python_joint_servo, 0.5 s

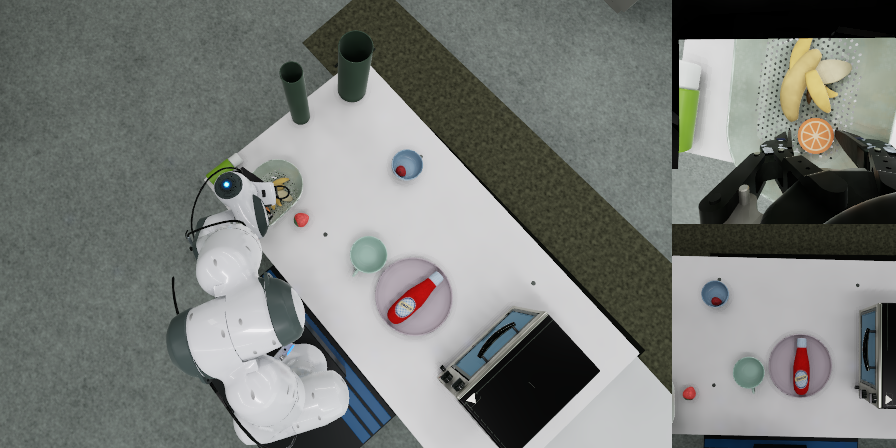R joints 67 27 1 -131 -2 158 55, 197 489 34, 1 1 -100, 25 -97 0, 62. Camera 261 168 1299, 8 10 -99, 77 -63 0
arm.servo_j([1.174, 0.473, 0.015, -2.286, -0.032, 2.762, 0.968])
arm.gripper.move(0.062)

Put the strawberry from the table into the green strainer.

arm.servo_j([1.162, 0.268, 0.010, -2.320, -0.012, 2.577, 0.996])
arm.gripper.move(0.076)
